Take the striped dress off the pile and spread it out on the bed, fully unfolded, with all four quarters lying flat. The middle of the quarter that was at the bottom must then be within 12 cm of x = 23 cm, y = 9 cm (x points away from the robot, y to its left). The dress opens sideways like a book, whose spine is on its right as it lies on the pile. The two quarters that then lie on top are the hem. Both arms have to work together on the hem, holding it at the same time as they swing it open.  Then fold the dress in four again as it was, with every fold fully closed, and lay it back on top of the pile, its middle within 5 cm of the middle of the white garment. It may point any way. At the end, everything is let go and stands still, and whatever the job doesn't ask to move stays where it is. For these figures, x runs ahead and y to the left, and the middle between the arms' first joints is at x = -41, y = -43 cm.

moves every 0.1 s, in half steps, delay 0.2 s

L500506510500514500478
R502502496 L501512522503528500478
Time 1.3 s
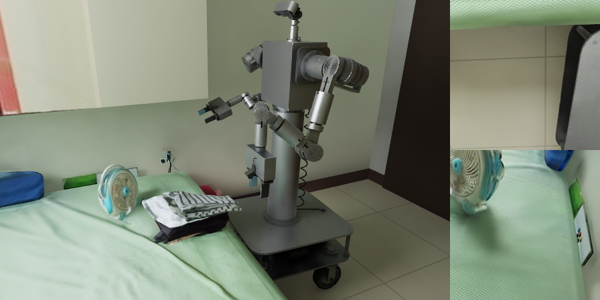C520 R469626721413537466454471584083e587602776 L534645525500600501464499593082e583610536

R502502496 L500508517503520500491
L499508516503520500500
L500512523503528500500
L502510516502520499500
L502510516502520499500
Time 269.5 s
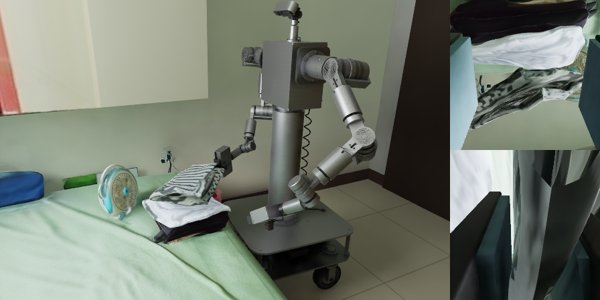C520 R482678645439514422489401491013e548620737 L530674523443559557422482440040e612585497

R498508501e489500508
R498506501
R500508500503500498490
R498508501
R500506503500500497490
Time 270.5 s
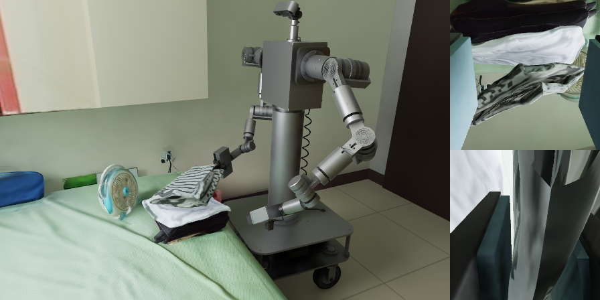C520 R481681646438517423484402491013e547620738 L530674523443559557422482440040e612585497

hold
hold
hold
hold
hold
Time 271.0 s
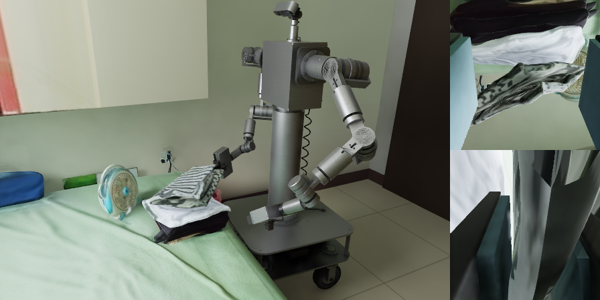C520 R481681646438517423483402491013e546620737 L530674523443559557422482440040e612585497

hold
R499512498503500498490
R498524497
R498520497503500498490
R498522497505500496490
R497526500504500495490
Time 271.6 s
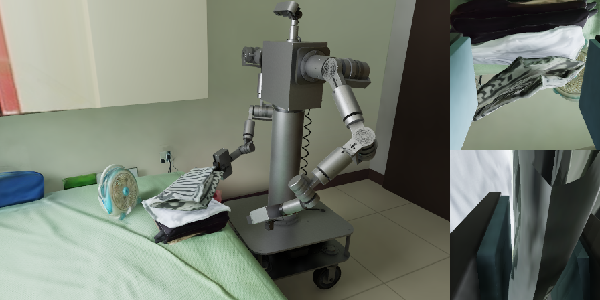C520 R481684646438519424483402489013e545620735 L530674523443559557422482440040e612585497

R499522498
R496522498505500494514
R498530497508500491508
R497530500508502491500
R498514497505500496500
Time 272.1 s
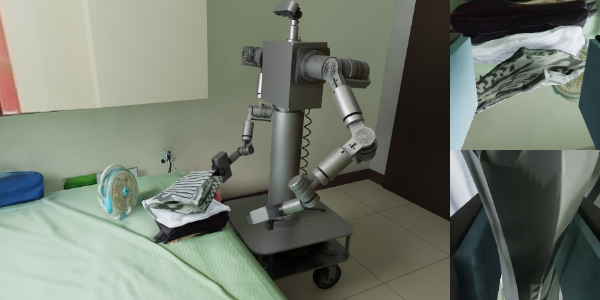C520 R480690645440526424479404484022e543619730 L530674523443559557422482440040e612585497

R499514498506500495506
R499526498510500490506
R496524498508500491500
R497514500506500495500
R499514498506500495509
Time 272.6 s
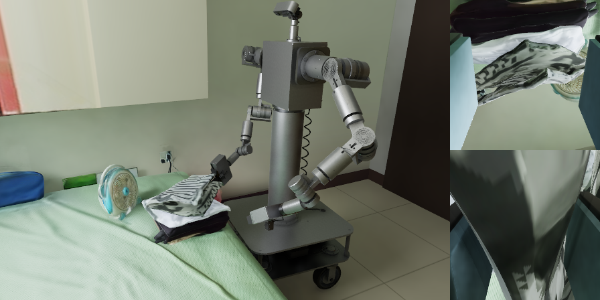C520 R480696644442535427472407477027e542618728 L530674523443559557422482440040e612585497

R499520498508502494509
R496518498508502494500
R498516497505500494500e484496495
R499512498505500496500e485496496
R499512498506498498506
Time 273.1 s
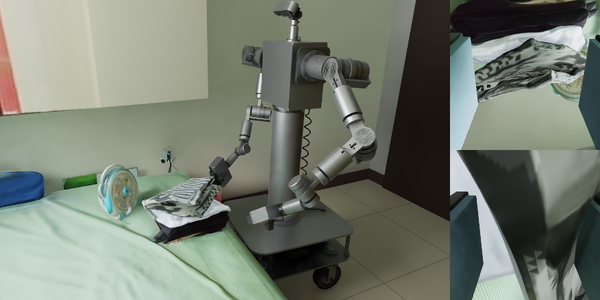C520 R480701644443544430466410471036e541618726 L530674523443559557422482440040e612585497

R497512500505500496506
R497512500505500496500
R499510498505500496500
R500510500505500496500
R500508500
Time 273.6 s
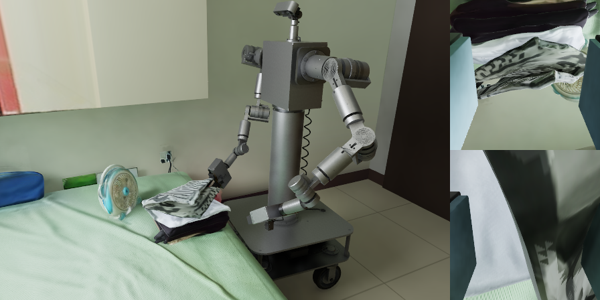C520 R479705643445549432464413467041e539617724 L530674523443559557422482440040e612585497

R499508498503500498500
R499506498
R499504498500500497500
R500506500
R500506500503500498500
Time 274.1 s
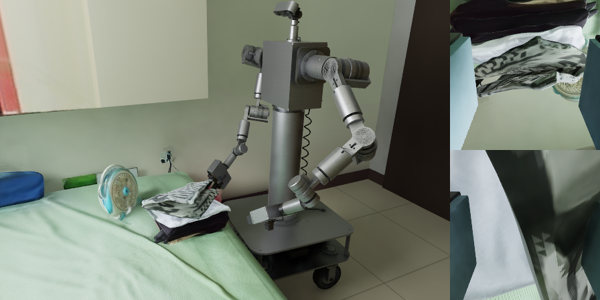C520 R479707643446552433461415464041e538617722 L530674523443559557422482440040e612585497

R500506500
R497504500
R500506500502500499500
R502506499503500498500e491500502
R500506500e491498502
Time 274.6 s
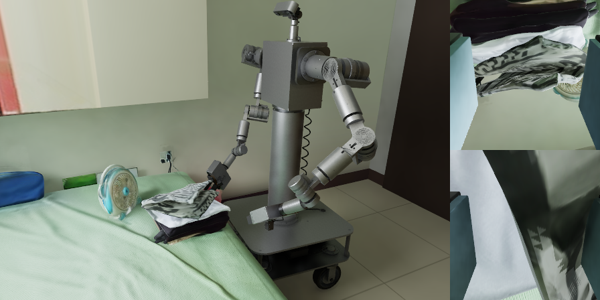C520 R478708643447553434460416464041e537616719 L530674523443559557422482440040e612585497

R500506500503500498500
R500506500e496498498
R498504501
R500506500502500499500
R500504500
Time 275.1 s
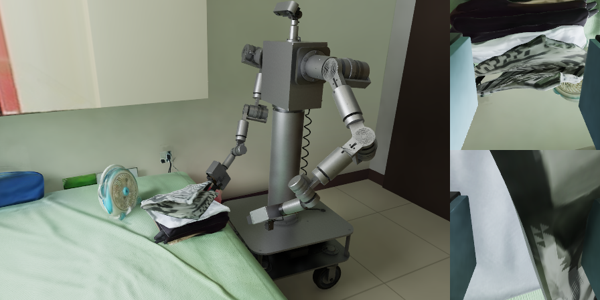C520 R478708642448555435460417462041e535615717 L530674523443559557422482440040e612585497

hold
R501504502
hold
Re498504511
Re497504512
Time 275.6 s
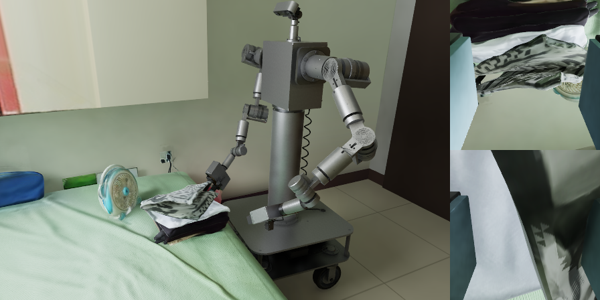C520 R478708642448556435460417461041e536614715 L530674523443559557422482440040e612585497

Re494502509
Re493502510
Re490502510
Re488500511
Re487500512
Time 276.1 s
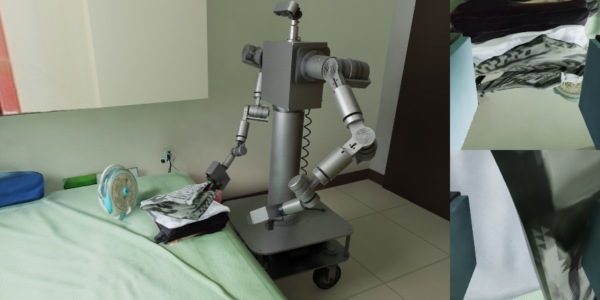C520 R478708641448555435460417461041e537614715 L530674523443559557422482440040e612585497

Re487500512
Re485500514
Re485500514
R508500511e514516542
R517500522e526524561
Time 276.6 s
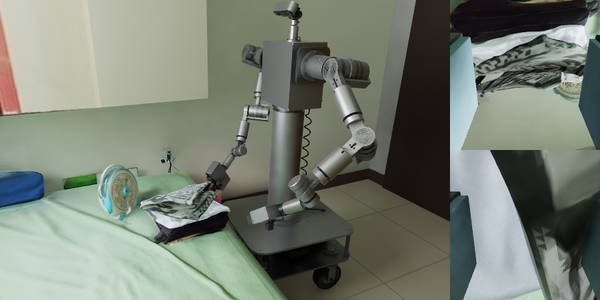C520 R478708641448555435460417462041e538615715 L530674523443559557422482440040e612585497

R519502528
R512504516
R512502516
R516498521
R516496525
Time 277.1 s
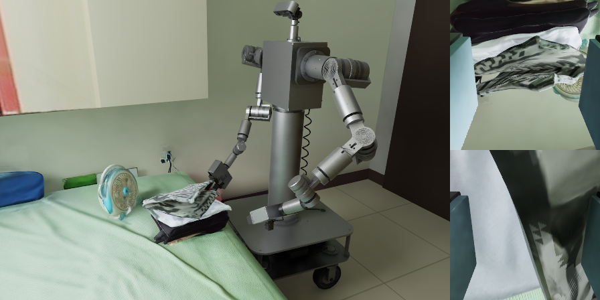C520 R481708646448556435459417461041e543618724 L530674523443559557422482440040e612585497

R516496521
R514492519
R514488519
R516488521
R517486520
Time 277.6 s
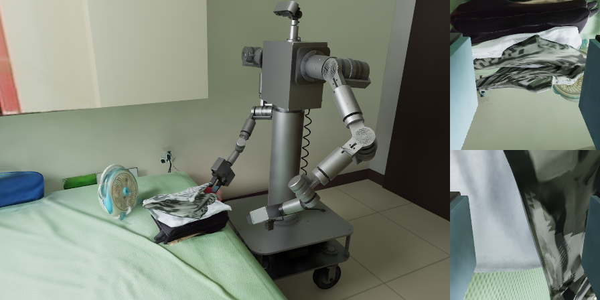C520 R485707652448556436459418461041e551620731 L530674523443559557422482440040e612585497

R515488516
R512486516
R512482516
R515482516
R515482516
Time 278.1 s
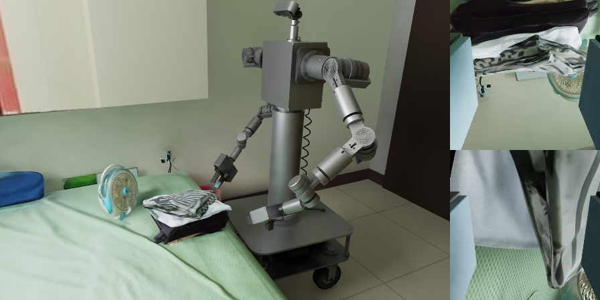C520 R488703656448556436459418461041e563619732 L530674523443559557422482440040e612585497

R512486513
R511484512
R511480512
R511478512
R511478512
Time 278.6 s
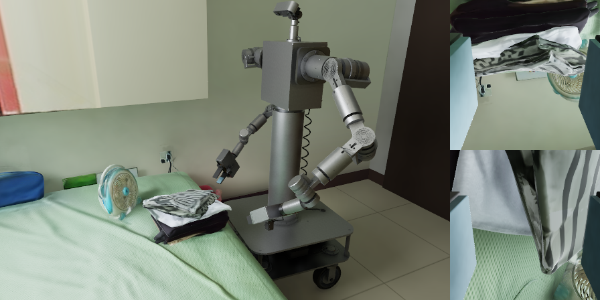C520 R491697660448556436459418461041e572617731 L530674523443559557422482440040e612585497

R511482512
R506492505
Re498502511
Re497502512
hold
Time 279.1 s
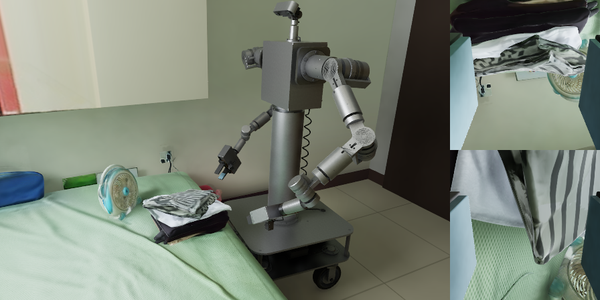C520 R493693662448556436459418461041e578615731 L530674523443559557422482440040e612585497

hold
hold
hold
hold
hold
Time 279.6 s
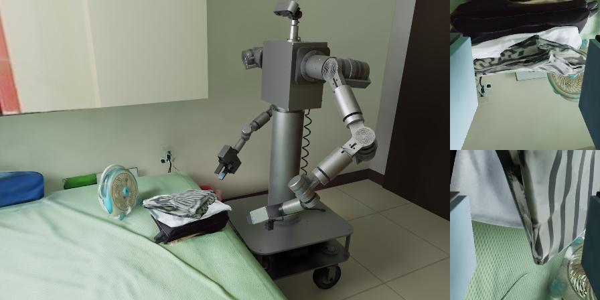C520 R493693662448556436459418461041e577615732 L530674523443559557422482440040e612585497

hold
hold
hold
hold
hold
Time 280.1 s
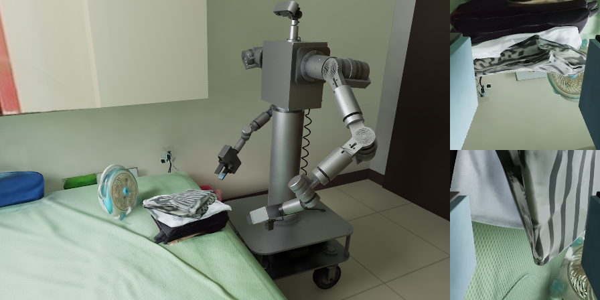C520 R493693662448556436459418461041e577615732 L530674523443559557422482440040e612585497

hold
hold
hold
hold
hold
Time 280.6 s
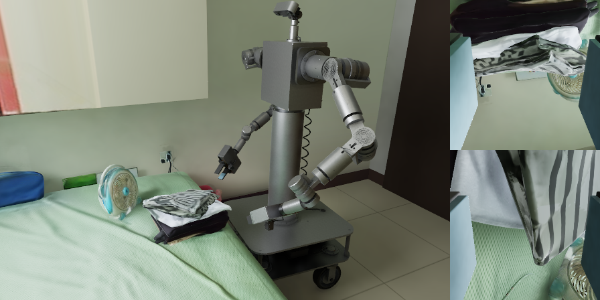C520 R493693662448556436459418461041e577615732 L530674523443559557422482440040e612585497

done
